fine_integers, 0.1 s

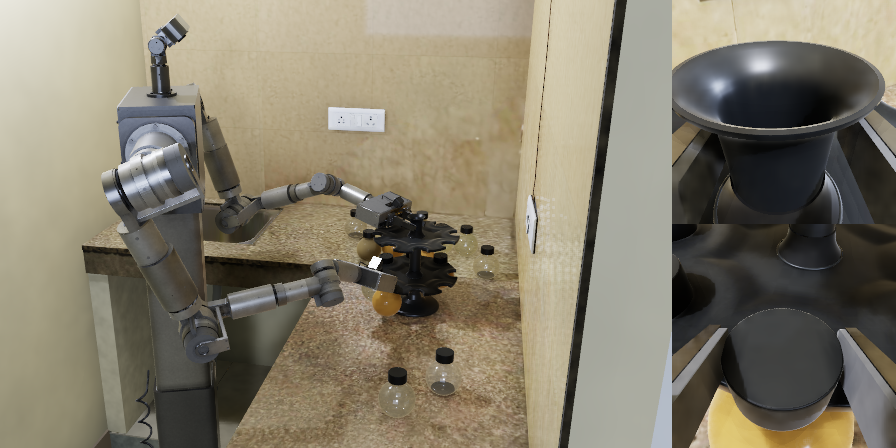R 557 -8 115, 65 62 -43, 69 -73 0, 40. L 651 56 249, 64 -75 -16, -76 -65 -1, 38. Camera 178 -1766 933, 13 93 -34, 99 -14 0
55683,-768,11531,-22015,-8735,-13822,3997,65140,5558,24922,18650,-8727,15931,3767

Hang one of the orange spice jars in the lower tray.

55018,276,11524,-22368,-8206,-13878,3588,65138,5558,24918,18652,-8719,15924,3436
